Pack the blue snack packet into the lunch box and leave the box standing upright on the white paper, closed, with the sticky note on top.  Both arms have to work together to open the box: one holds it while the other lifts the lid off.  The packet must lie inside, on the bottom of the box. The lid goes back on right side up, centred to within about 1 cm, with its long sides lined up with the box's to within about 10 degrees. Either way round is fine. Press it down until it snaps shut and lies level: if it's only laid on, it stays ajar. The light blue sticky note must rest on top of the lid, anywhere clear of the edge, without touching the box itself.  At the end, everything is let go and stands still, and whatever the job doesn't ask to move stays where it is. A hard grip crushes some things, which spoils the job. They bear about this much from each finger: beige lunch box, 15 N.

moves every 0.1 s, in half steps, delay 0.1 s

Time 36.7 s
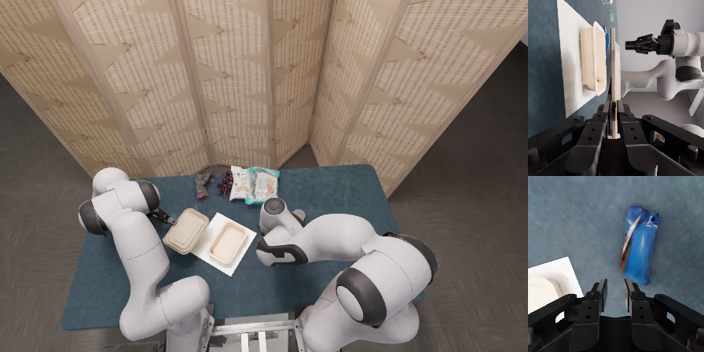C556 R505779356497600503570504429017e562640286 L403778377590514460513401494007e395682346

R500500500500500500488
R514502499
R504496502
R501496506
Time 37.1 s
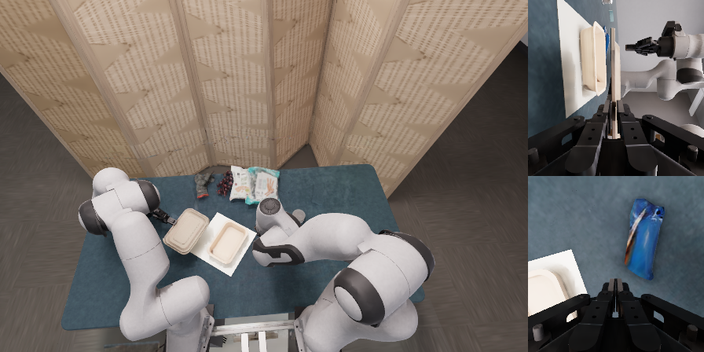C556 R504779356498600502571503430001e561640286 L403778377590514460513401494007e395682346

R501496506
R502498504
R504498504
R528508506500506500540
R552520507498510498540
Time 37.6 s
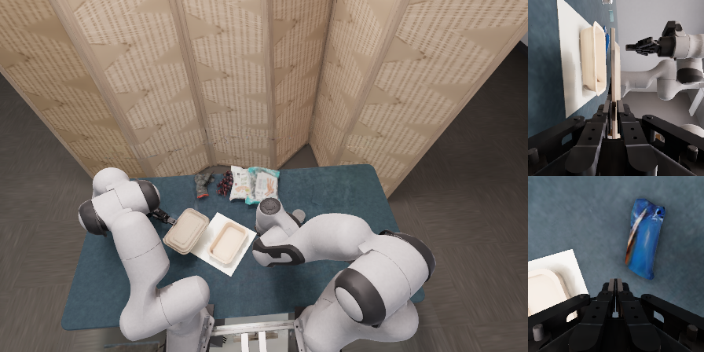C556 R504778356497600503571504430003e562640286 L403778377590514460513401494007e395682346

R574536507498516496540
R584548506496518496540
R580550503496516496540
R562568504498512496540
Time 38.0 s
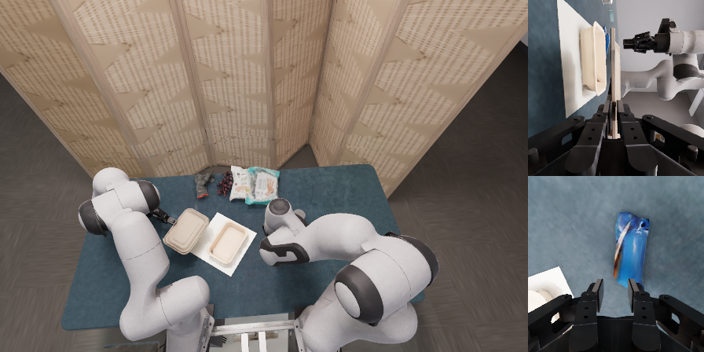C556 R513782356498600501565502424033e562640286 L403778377590514460513401494007e395682346

R544576506498508496540
R532574507498504496535
R519572508499502494526
R511566509498500496518
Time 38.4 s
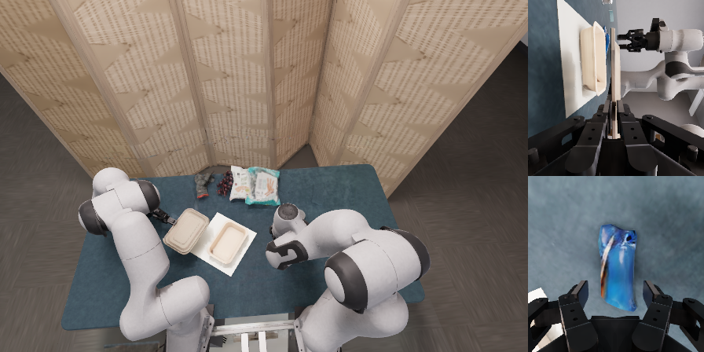C556 R520790356498600502561502421066e557641292 L403778377590514460513401494007e395682346

R503560508498498496510
R501544508
R503538510
R501534512
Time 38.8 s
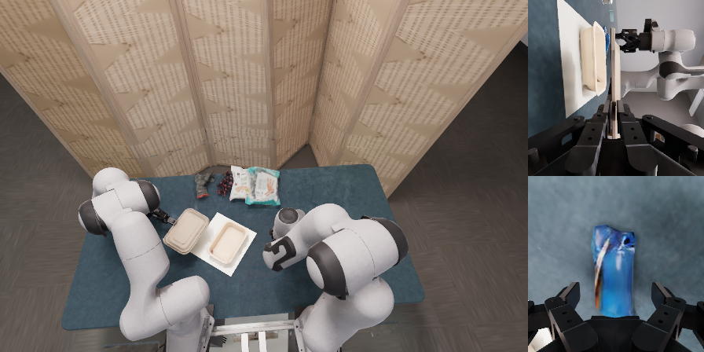C556 R520797355498600501561502421080e550642298 L403778377590514460513401494007e395682346

R501532514
R499530512
R497532512
R497532512
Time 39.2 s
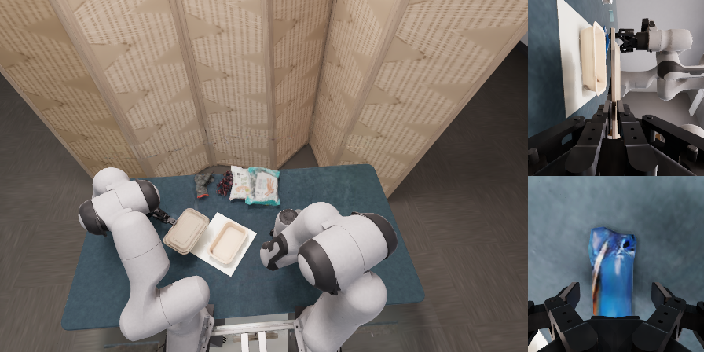C556 R521800356498600501561502421080e545643301 L403778377590514460513401494007e395682346

R497532512
R499526512
R501520512
R501516512
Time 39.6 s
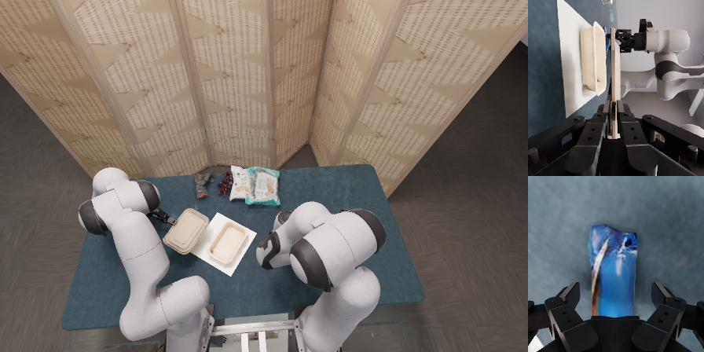C556 R520802355499600501561502421080e541644303 L403778377590514460513401494007e395682346

R501512512
R501512510
R501512510
R501512508
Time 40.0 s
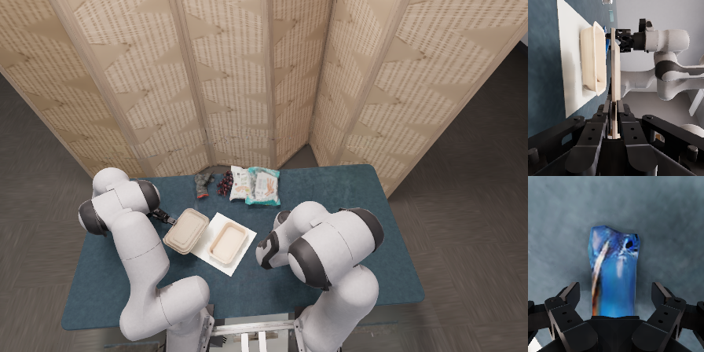C556 R520803356499600501562501421080e540644304 L403778377590514460513401494007e395682346

R499510506
R500506504
hold
hold
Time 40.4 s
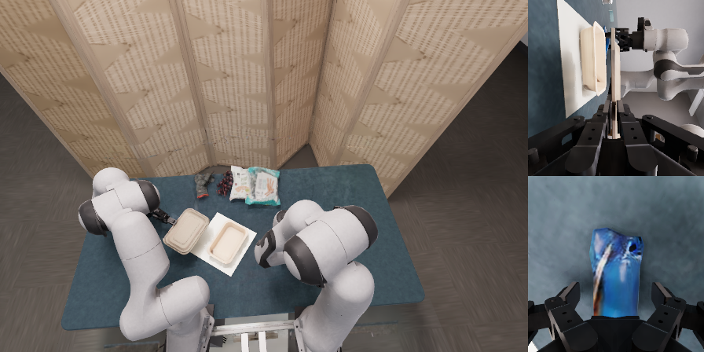C556 R520804357500600501562500421080e538645305 L403778377590514460513401494007e395682346

hold
R500496498
R500496498
R500496498
R500496498
R500496498
R500496498
R500496498
R500498498500502500460
R500498498500502500460
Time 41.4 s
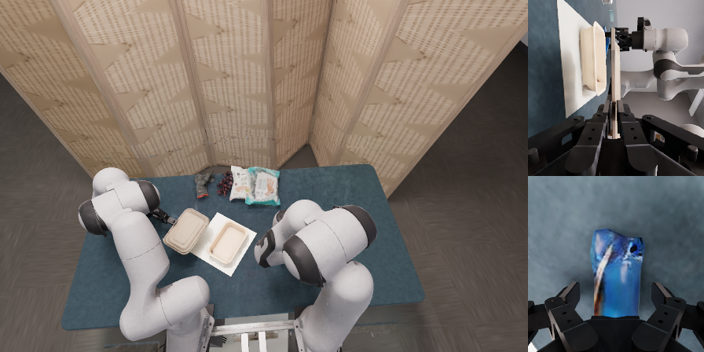C556 R520805357500600501562500421078e537645306 L403778377590514460513401494007e395682346

R500498498500502500460
R500498498500502500460
R500500496500500500460
R501502494498500500460
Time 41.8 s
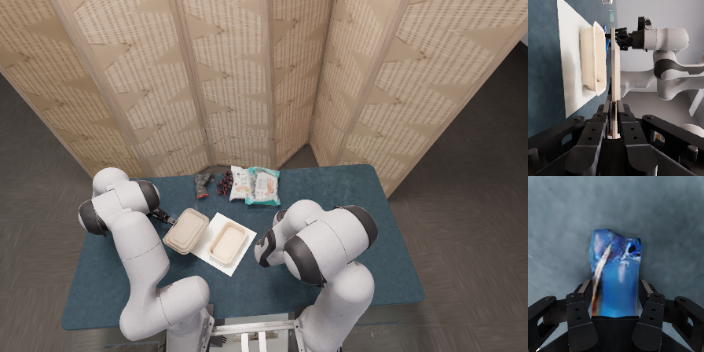C556 R520804358499600501561502421048e538645305 L403778377590514460513401494007e395682346

R503510492496500498460
R505514492496500496460
R505516492496498496460
R505516492496498496460
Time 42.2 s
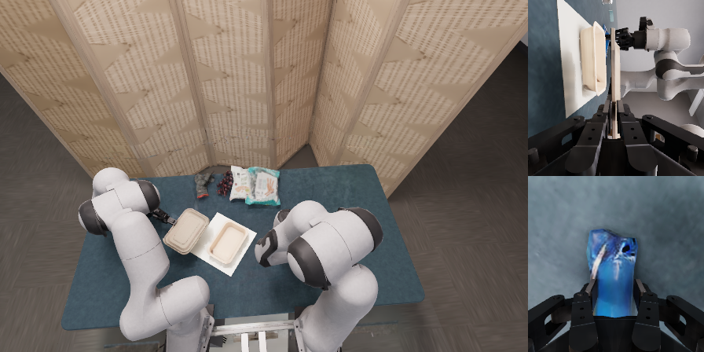C556 R520802358498600502561503421040e540644304 L403778377590514460513401494007e395682346

R505516492496498496460
R505516492496498496490
R505516492496498496490
R505516492496498496490
R505516492496498496490
R507516493496498496490
R507516493496498496490
R507518493496498496537
R507518493496498496537
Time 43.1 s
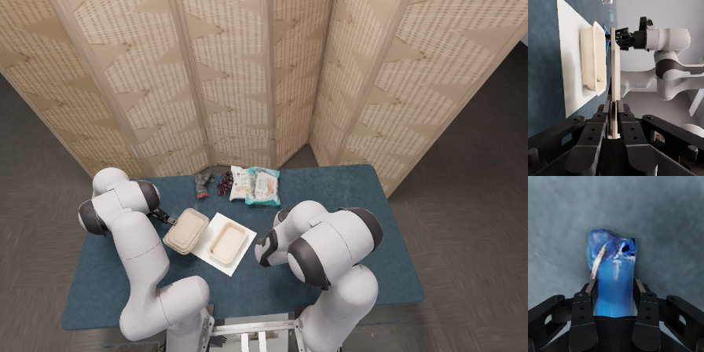C556 R520802358498600502561503421039e540644304 L403778377590514460513401494007e395682346

R507518493496498496537
R505516492496500496530
R502514496496500496521
R500508502498500498513
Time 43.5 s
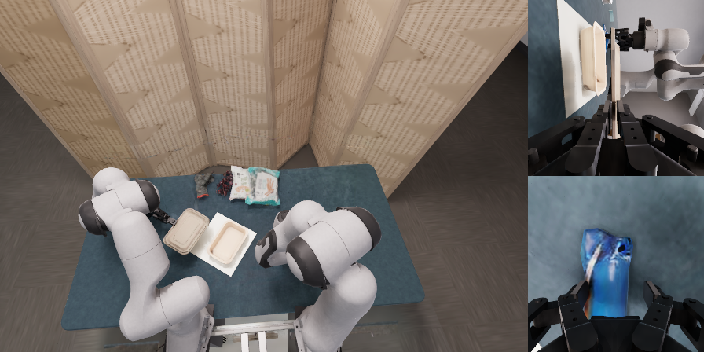C556 R521804357499600501561501421067e539645304 L403778377590514460513401494007e395682346

R497504506500500498505
R495500508
R495498506
R496498504
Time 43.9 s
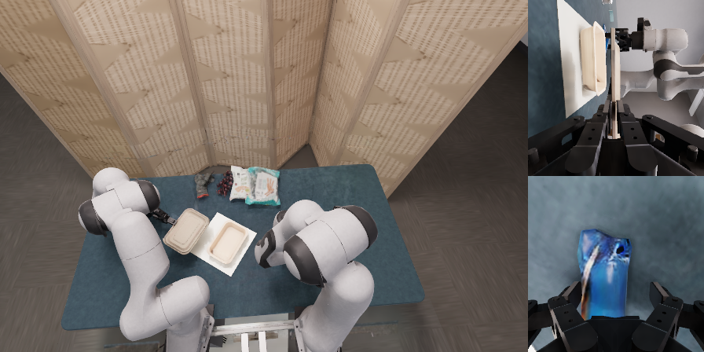C556 R521805357500600501562500421076e538645305 L403778377590514460513401494007e395682346

hold
hold
hold
hold
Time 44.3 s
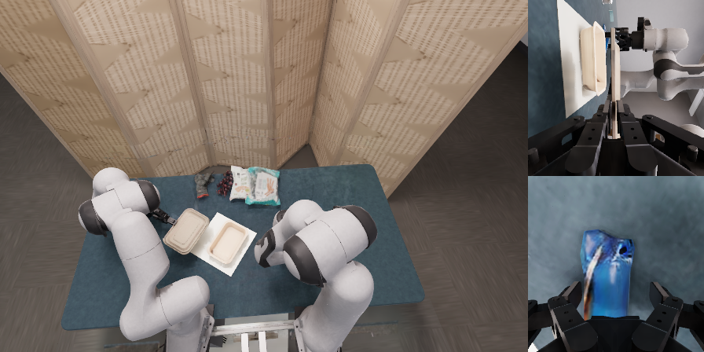C556 R520804357500600501561501421076e537645305 L403778377590514460513401494007e395682346

R500502498498500500500
R500506496496500498500
R500508496494500497500
R498510496492500495500
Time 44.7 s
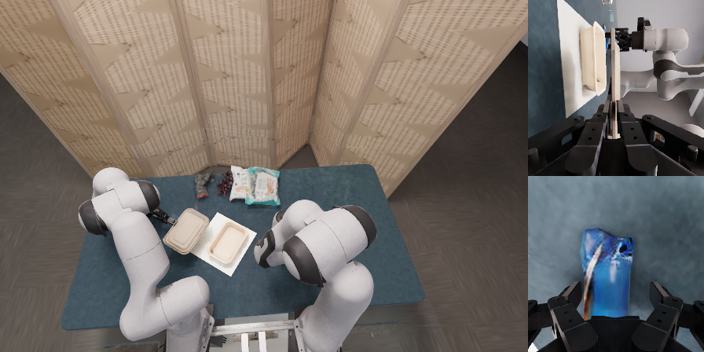C556 R520805357501600501561500421076e537645306 L403778377590514460513401494007e395682346

R498508498494500497500
R498506498
R500504498
hold
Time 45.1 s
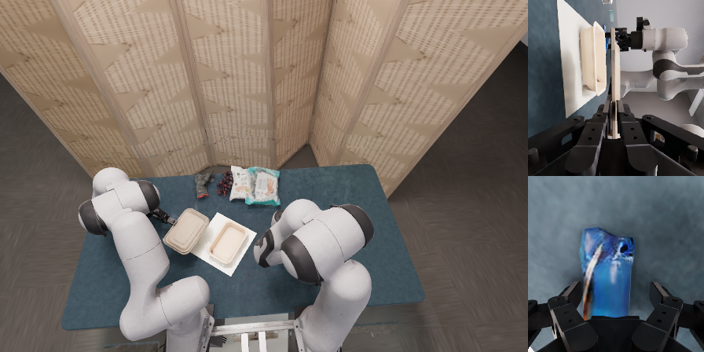C556 R520806357502600499561498421076e536646306 L403778377590514460513401494007e395682346

hold
hold
hold
hold
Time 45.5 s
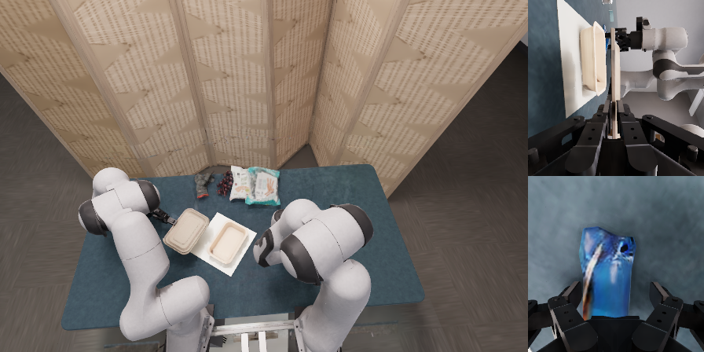C556 R520806357502600498561497421076e536646306 L403778377590514460513401494007e395682346

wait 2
R498500504
R493502509500502500500
R493502509
R491504511500504500500
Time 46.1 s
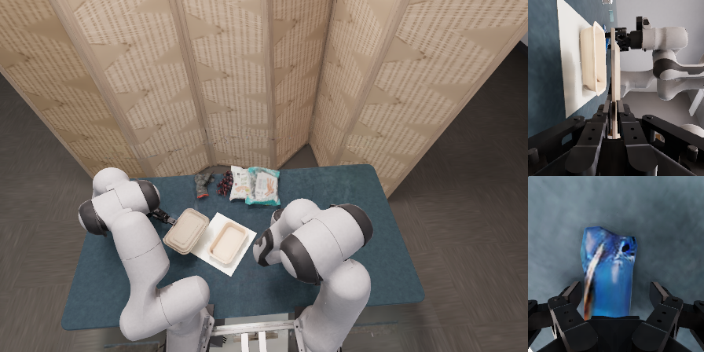C556 R520806357502600498561497421076e536646307 L403778377590514460513401494007e395682346

R491504511500506500500
R491504507
R493504505
R496502502
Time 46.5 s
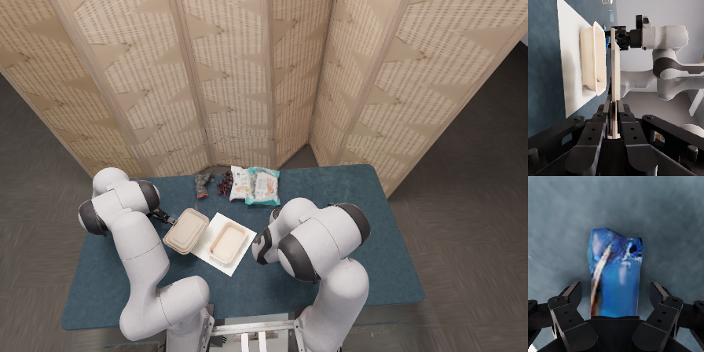C556 R519806359502600498561497420076e535647307 L403778377590514460513401494007e395682346

hold
hold
hold
R498500500500502500460
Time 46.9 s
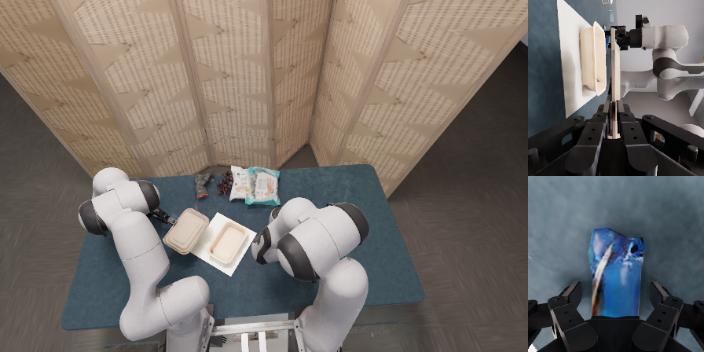C556 R519806359502600498560497420076e534647308 L403778377590514460513401494007e395682346

R498500500500502500460
R500500500500502500460
R507504493498500500460
R511506485496500498460
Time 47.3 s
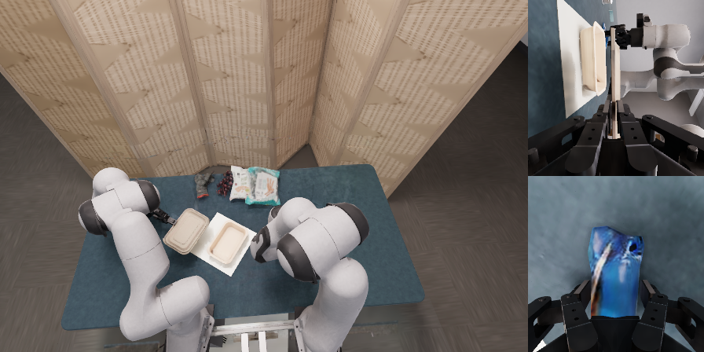C556 R517805361501600499559499419054e534647308 L403778377590514460513401494007e395682346

R514510483496500498460
R512510483496498498460
R511510485496498498460
R511510485
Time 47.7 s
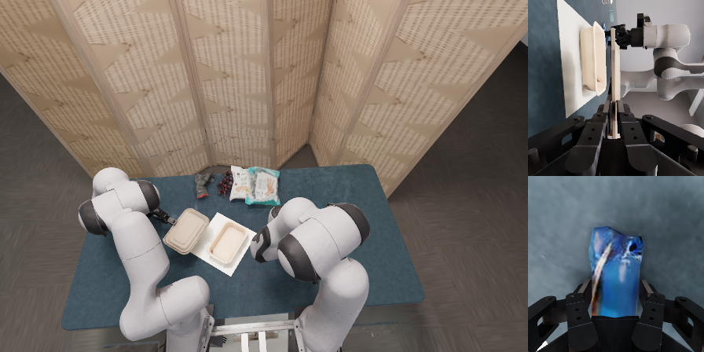C556 R517805361501600499559499419051e535647307 L403778377590514460513401494007e395682346

R511510485
R511510485
R511510485
R511510485
R511510485
R511510485
R511510485
R511510485
R511510485
R511510485
R511510485
R511510485
R511510485
R511510485
R511510485
R511510485
R505500492
R498492500
R498476500
R498460500498496498490
R496432500502492500490
R494406501506492505490
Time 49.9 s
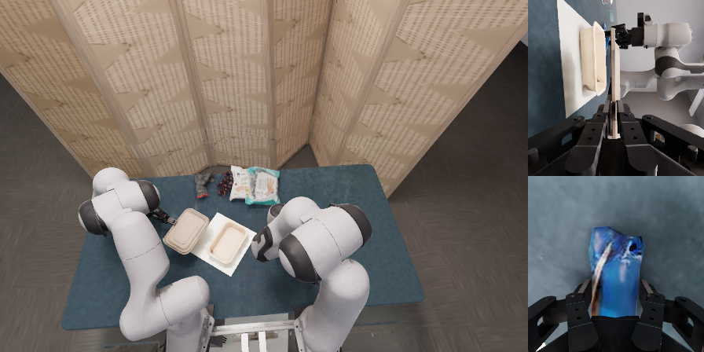C556 R517804361504600497559495420051e537646306 L403778377590514460513401494007e395682346

R476380500505488509490
R460364494507484511490
R436380492505480510490
R420402495505480510490
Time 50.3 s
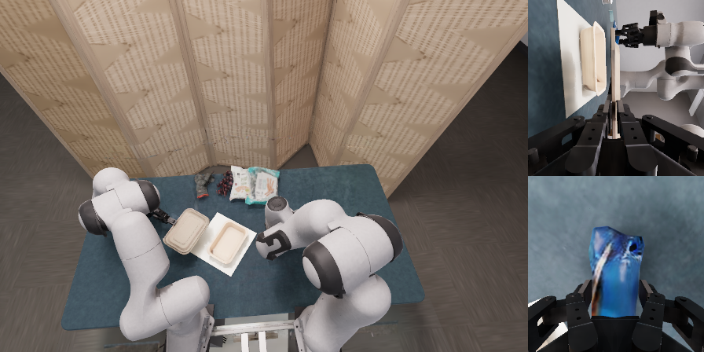C556 R515791362504600498564496423051e549642298 L403778377590514460513401494007e395682346

R418430499505480507490
R411456502504478502490
R405472504504478500490
R407482506502482500490
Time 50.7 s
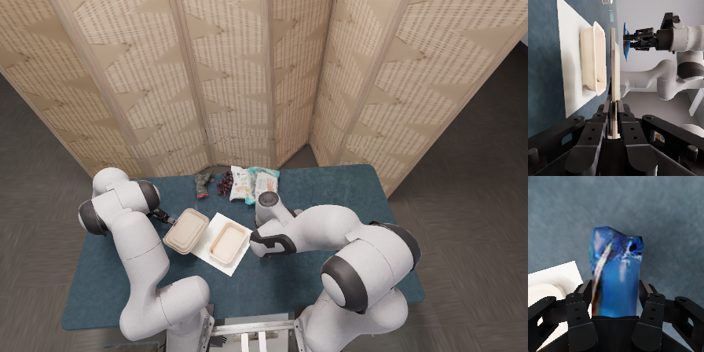C556 R503781361500600500571500430051e555641292 L403778377590514460513401494007e395682346

R405494510502482500490
R402504513500480500490
R408508516500480500490
R406516520500478498490
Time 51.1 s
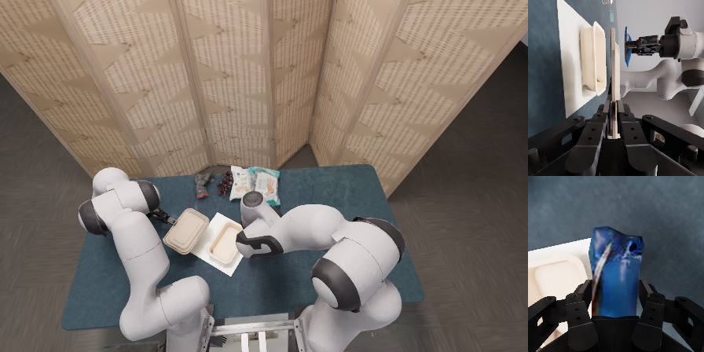C556 R489779361499600500576500435051e549641294 L403778377590514460513401494007e395682346

R404522521502476498490
R408524520502478500490
R414526520502480500490
R424524521502482500490
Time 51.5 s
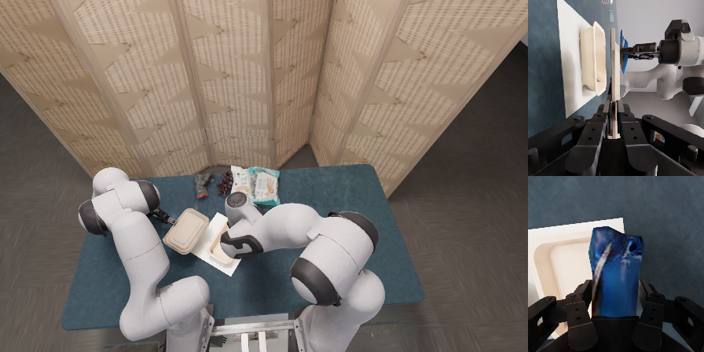C556 R477782361500600499582499442051e538643297 L403778377590514460513401494007e395682346

R434520522502484500490
R444514521504486502490
R458508518504488502490
R464504517504488502490
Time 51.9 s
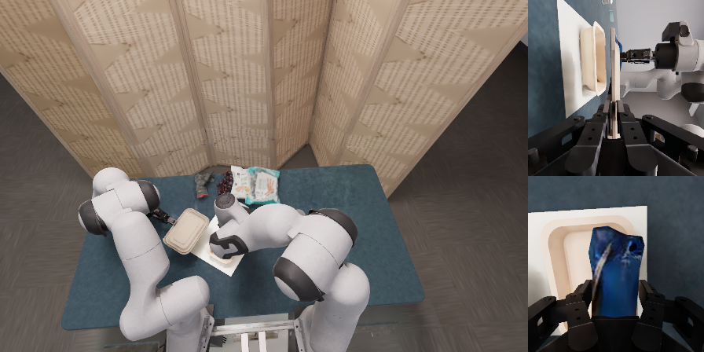C556 R468786362501600499585498447051e529646300 L403778377590514460513401494007e395682346

R466500517504490504490
R467498515504490504490
R467498515504492504490
R469500513504492504490
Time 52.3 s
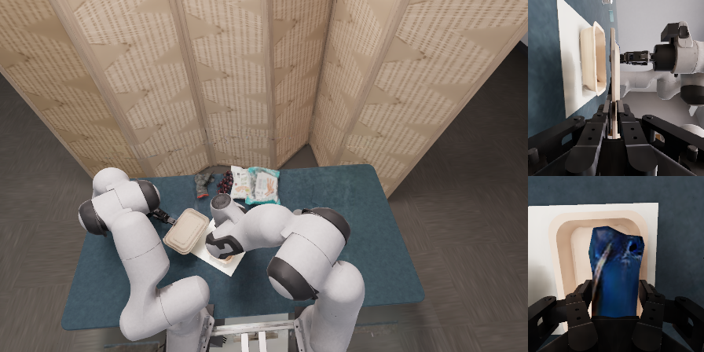C556 R466788362502600499586498449051e526647301 L403778377590514460513401494007e395682346

R469500513504492504490
R473498514504492504490
R477496514504492504490
R483494515504494504490
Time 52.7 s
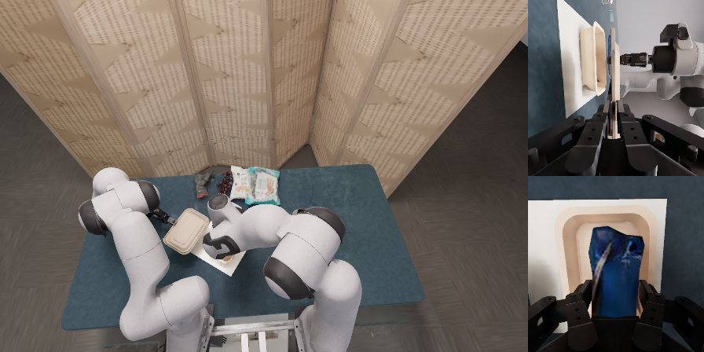C556 R463789362501600499587498451051e524648302 L403778377590514460513401494007e395682346

R485492513504494504490
R487490513504494504490
R487490513504494504490
R489492511504496504490
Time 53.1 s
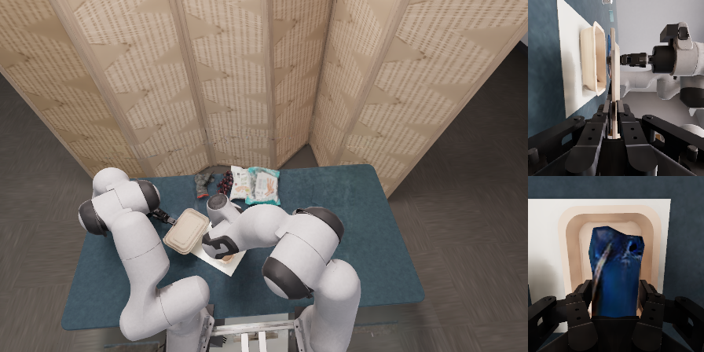C556 R462789363501600499588499452051e523649302 L403778377590514460513401494007e395682346

R493494507
R497498506
hold
hold
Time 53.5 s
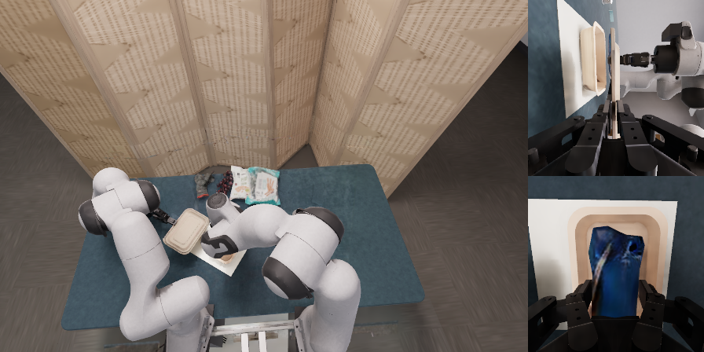C556 R460788364500600500588500453051e523649302 L403778377590514460513401494007e395682346

hold
hold
hold
hold
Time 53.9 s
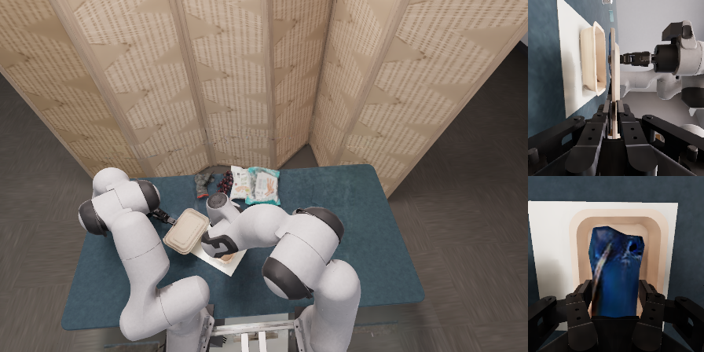C556 R460788364499600501588501453051e523649302 L403778377590514460513401494007e395682346

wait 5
R500516498
R500534498
R502546498500498498490
R500552498
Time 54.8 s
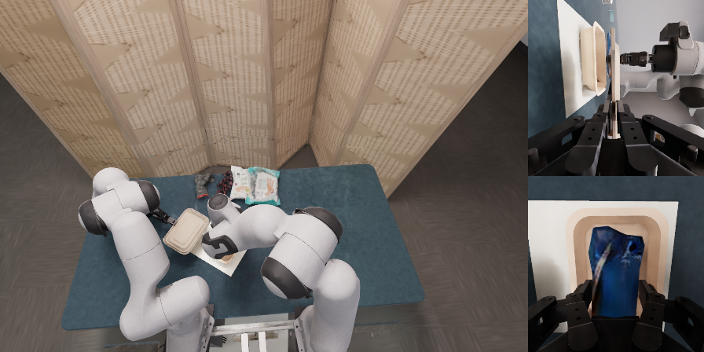C556 R461790364499600501588501453051e522649302 L403778377590514460513401494007e395682346

R498548498
R494532497
R494524499
R492518501498498502490
